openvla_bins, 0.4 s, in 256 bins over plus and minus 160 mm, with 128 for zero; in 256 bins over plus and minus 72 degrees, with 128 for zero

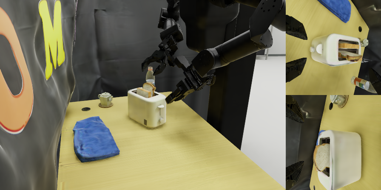R 15 -111 1354, -60 77 -21, 62 29 -72, 95. L 138 35 1168, -42 52 74, 77 -22 60, 50. Camera 618, 0 -93 -36

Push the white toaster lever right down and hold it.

done
